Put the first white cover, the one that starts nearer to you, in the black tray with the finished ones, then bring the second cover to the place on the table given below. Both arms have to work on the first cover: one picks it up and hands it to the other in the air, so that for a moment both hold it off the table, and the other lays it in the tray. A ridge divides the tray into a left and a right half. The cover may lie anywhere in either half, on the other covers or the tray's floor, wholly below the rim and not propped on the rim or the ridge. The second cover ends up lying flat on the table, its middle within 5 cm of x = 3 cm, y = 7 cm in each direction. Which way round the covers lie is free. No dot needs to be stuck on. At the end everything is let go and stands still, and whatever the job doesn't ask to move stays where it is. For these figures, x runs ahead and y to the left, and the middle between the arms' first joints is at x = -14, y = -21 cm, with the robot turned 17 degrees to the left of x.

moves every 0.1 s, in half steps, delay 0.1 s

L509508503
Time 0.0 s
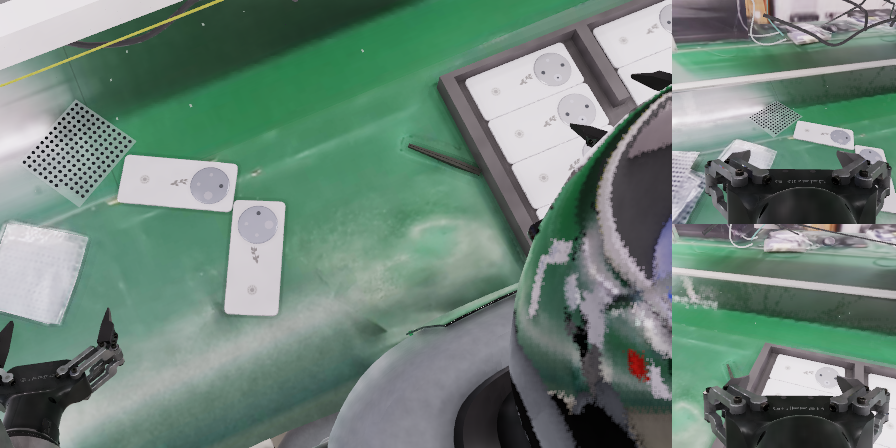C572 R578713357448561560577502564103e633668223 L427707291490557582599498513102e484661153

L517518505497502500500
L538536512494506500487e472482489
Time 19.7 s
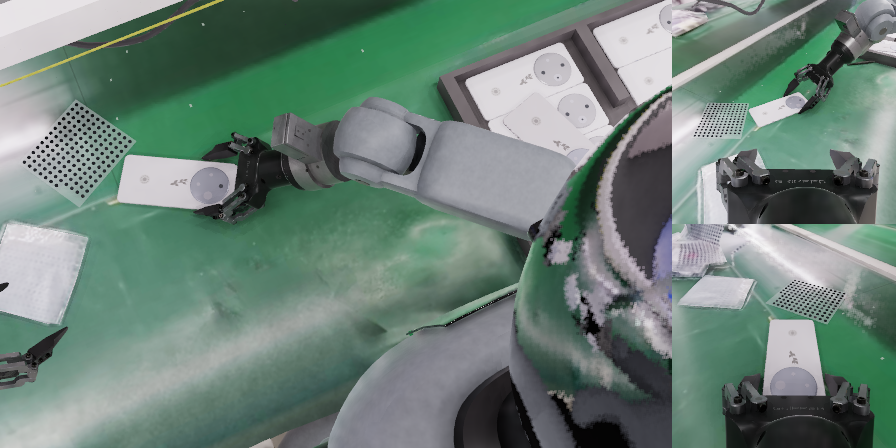C572 R452755344420560507508499600071e595700307 L417719295545562564582500443088e403592206

R501502501500500500490e506494511
R501502501500500500490
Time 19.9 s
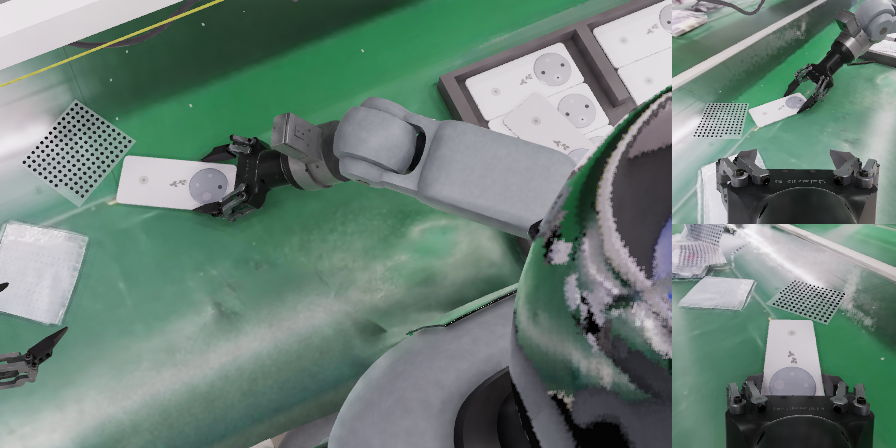C572 R452755344420560507508500600071e596700307 L417719295545562564582500443088e403592206

R501502501500500500490
hold
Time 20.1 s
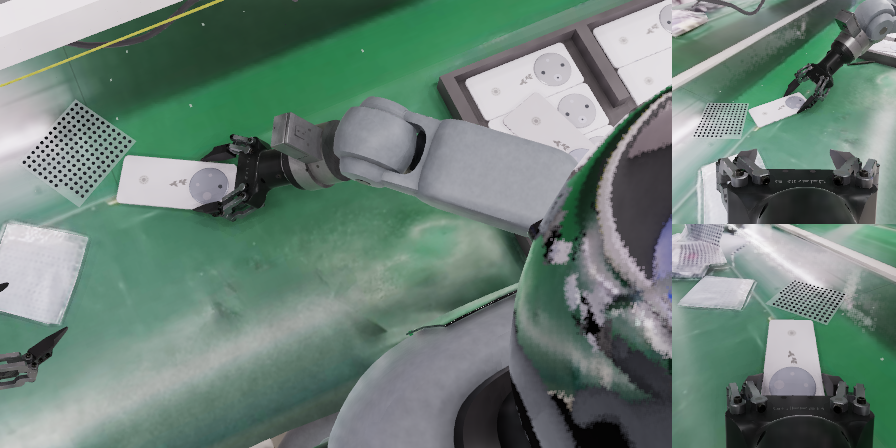C572 R452755344420560507508499600071e596700308 L417719295545562564582500443088e403592206

R503490494
R504480487500498500490
R507460465500492500490
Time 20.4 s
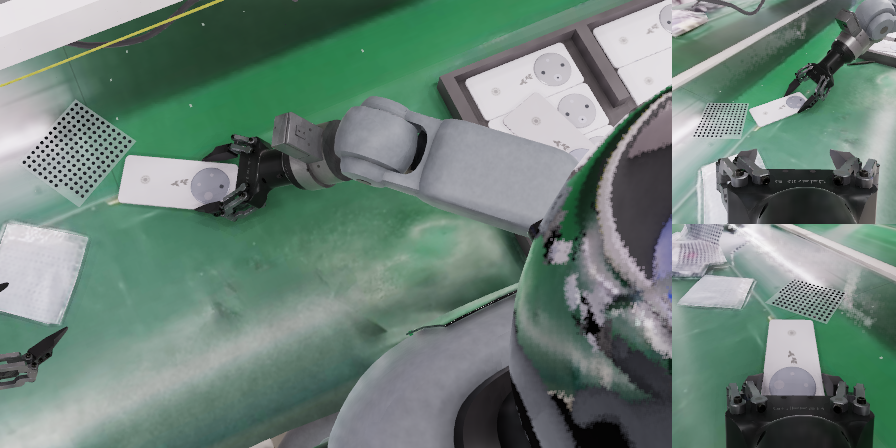C572 R453754343421561507508499600071e597700308 L417719295545562564582500443088e403592206

R508444446500490503490
R512446414500486503490
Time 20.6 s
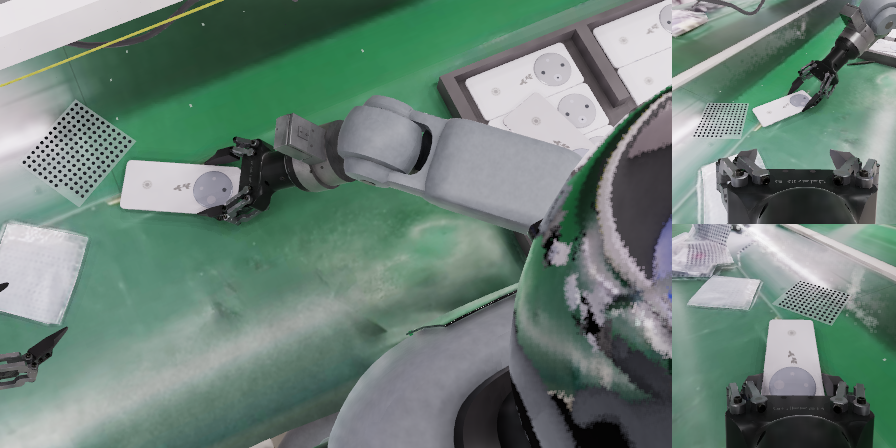C572 R454749339421561505505499600071e599699307 L417719295545562564582500443088e403592206

R518456387500484503490e542494488
R521470372500484503490
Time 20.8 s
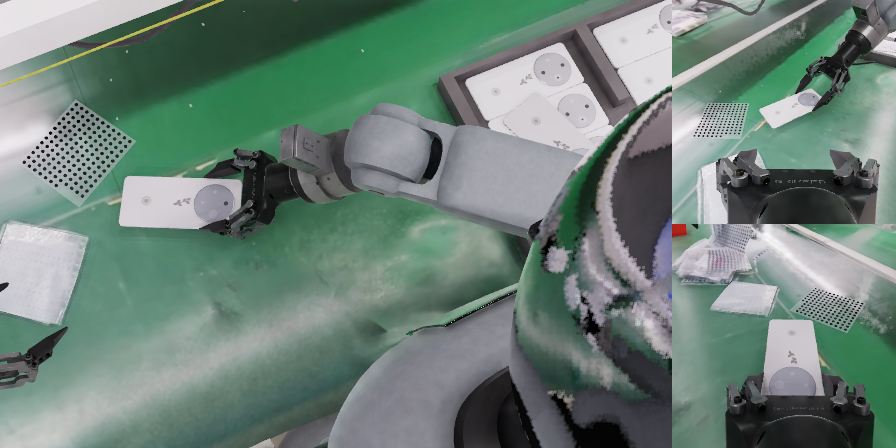C572 R456746329421561501500499600071e603699306 L417719295545562564582500443088e403592206

R522480371499484501490
R524488370499484501490
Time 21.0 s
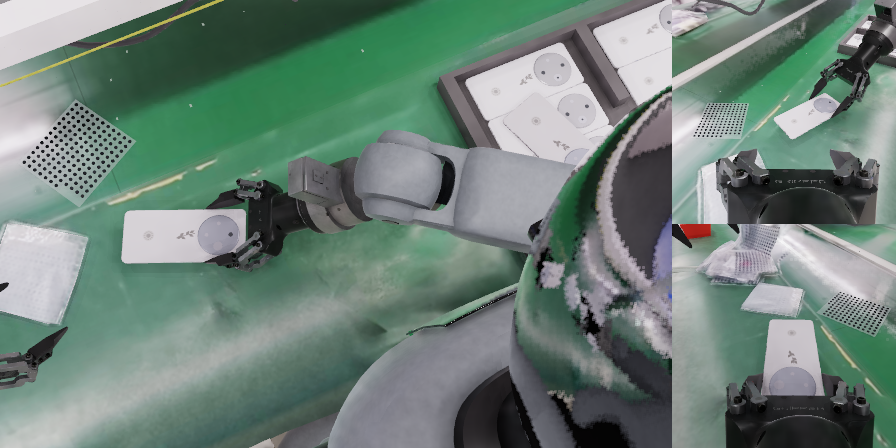C572 R459745316421561496495499600071e607699304 L417719295545562564582500443088e403592206

R524492372500486503490
R523504385499488501490
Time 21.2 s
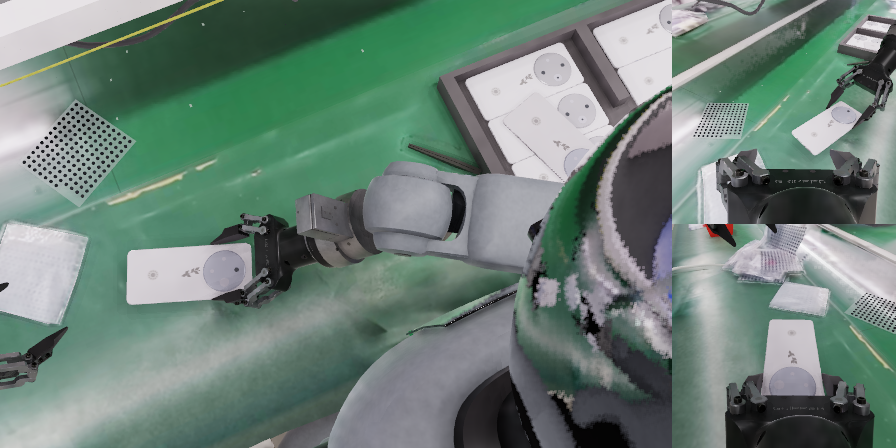C572 R462745304421561493490499600071e610699300 L417719295545562564582500443088e403592206

R519512401497488503490
R513522432499492501490
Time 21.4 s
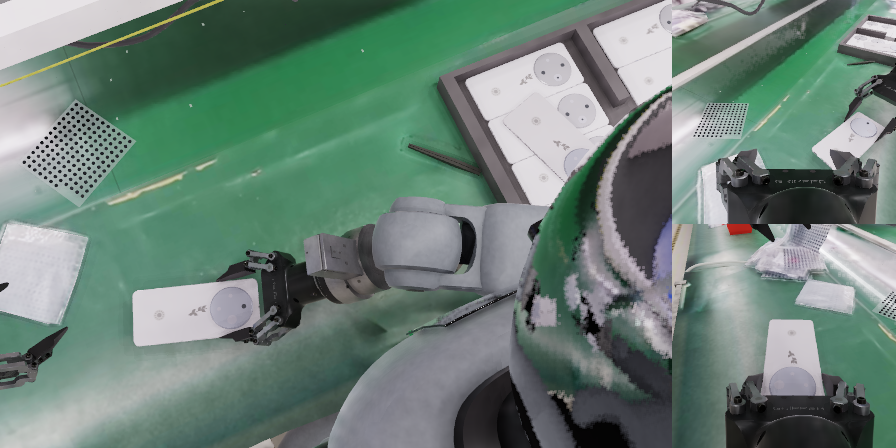C572 R463746294421560489486499599071e613699297 L417719295545562564582500443088e403592206

R509532450500494500490
R504530473
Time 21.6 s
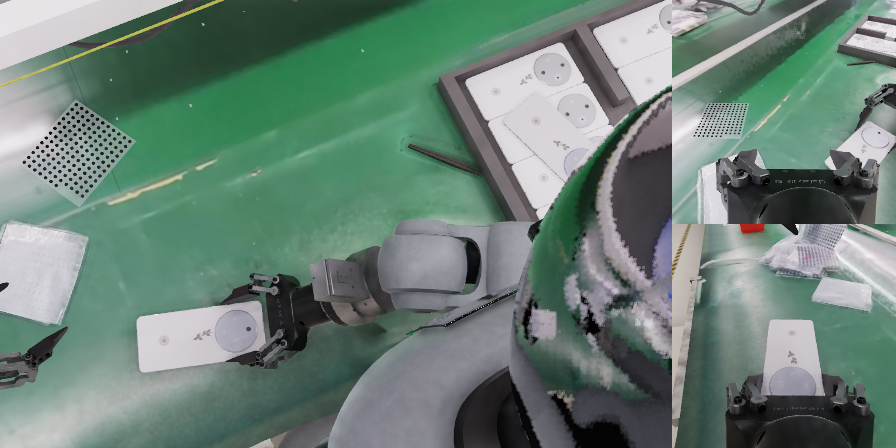C572 R465749289421560488484499599071e614699296 L417719295545562564582500443088e403592206

R503530486
R500520494
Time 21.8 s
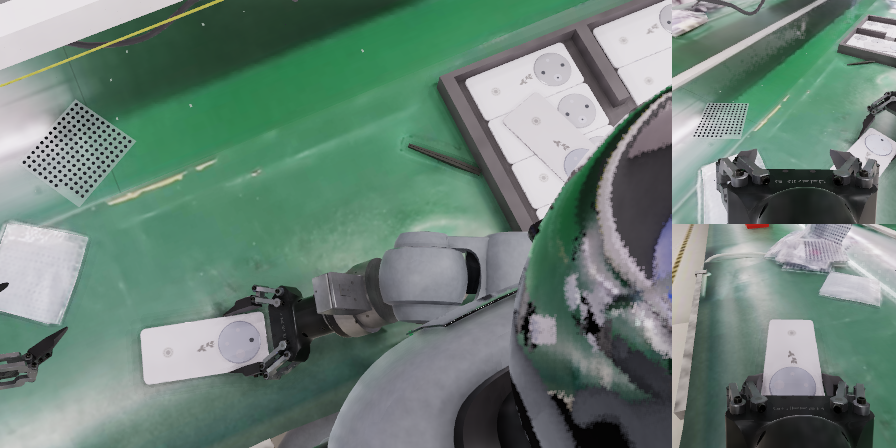C572 R465753288421560488484499599071e614699295 L417719295545562564582500443088e403592206

R499516496
R496508496
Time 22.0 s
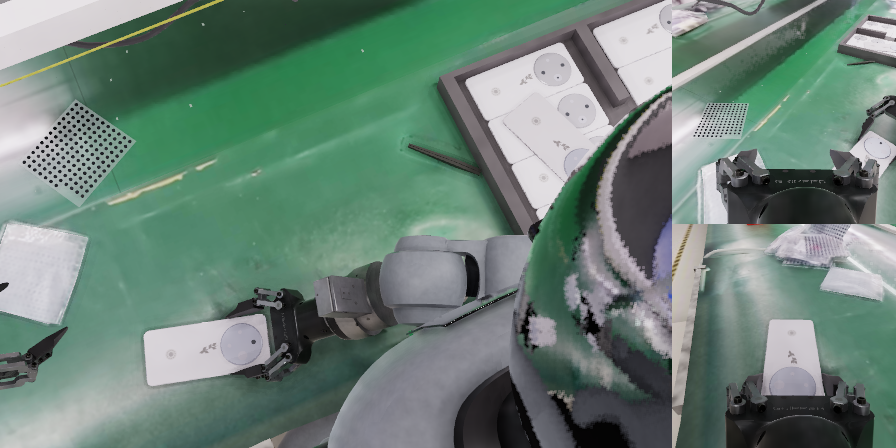C572 R465755288421561488484499599071e614699295 L417719295545562564582500443088e403592206

R497504497
R499502496
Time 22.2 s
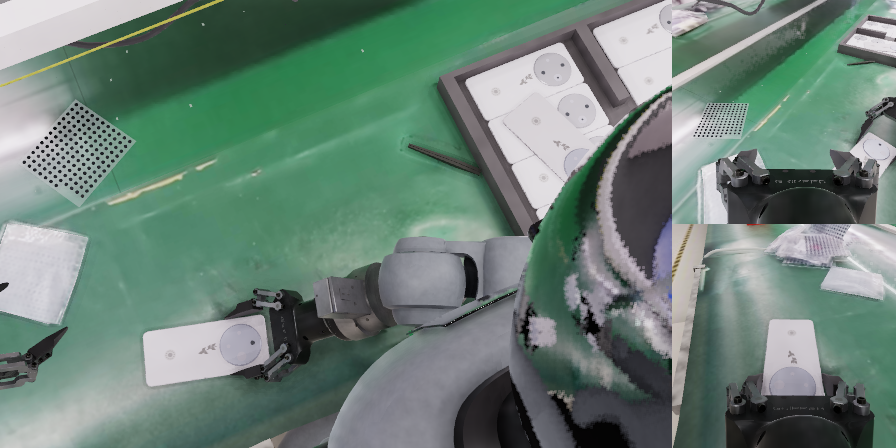C572 R465755288421560488484499599071e614699295 L417719295545562564582500443088e403592206

hold
hold
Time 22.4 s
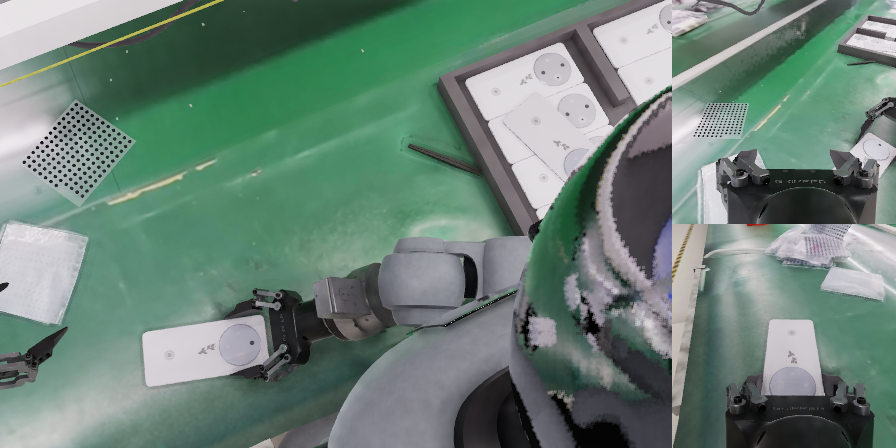C572 R465755287421560488484499599071e614699295 L417719295545562564582500443088e403592206

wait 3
R501500499499500499524
R501498499499500499524
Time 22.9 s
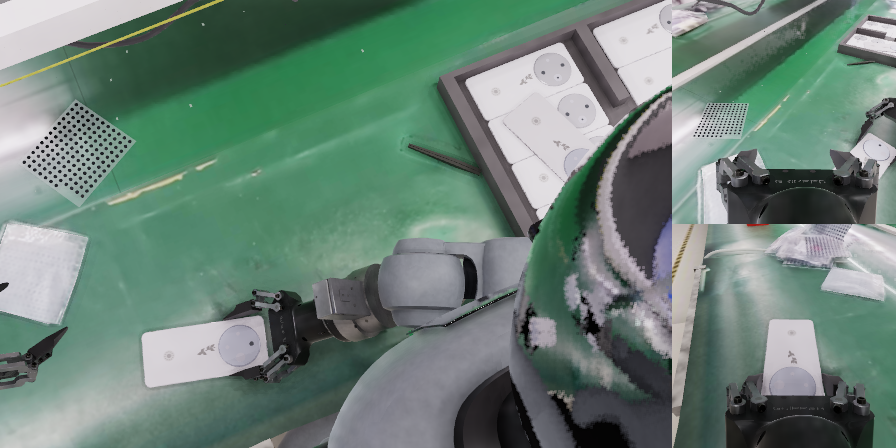C572 R465755287421560487484499599075e614699295 L417719295545562564582500443088e403592206

R501490501500500500518
R501480501500500503505
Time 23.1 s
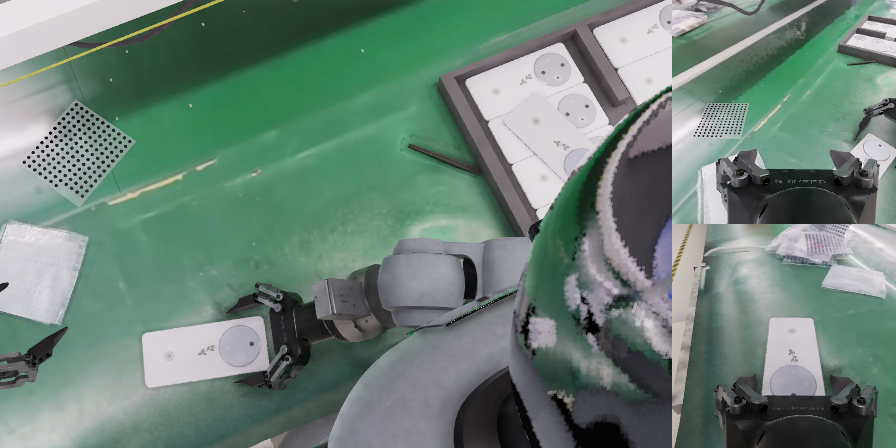C572 R465755287422561487484499599093e614699295 L417719295545562564582500443088e403592206

R504460501
R506444503
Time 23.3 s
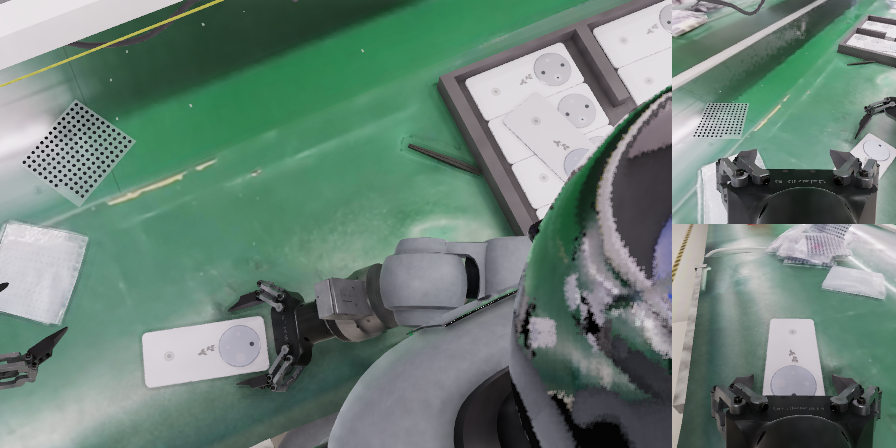C572 R466753287422561487484500599093e615698295 L417719295545562564582500443088e403592206

R509422506
R511408506
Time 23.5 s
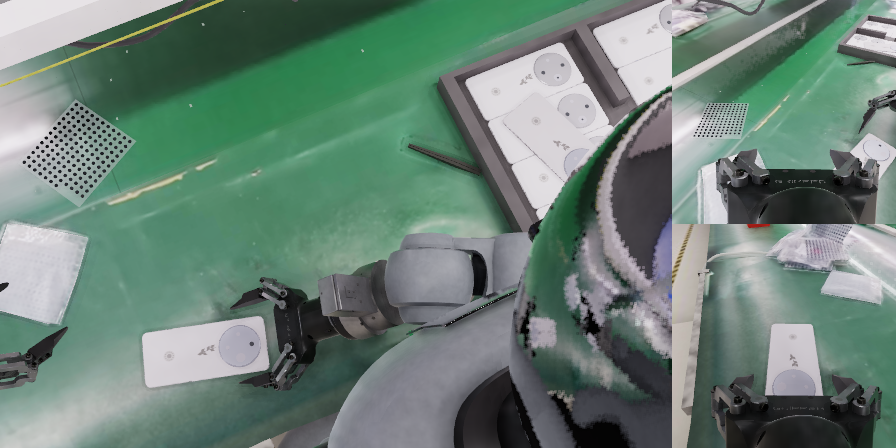C572 R468747287422561487484500599093e617697296 L417719295545562564582500443088e403592206

R509416506
R504428504
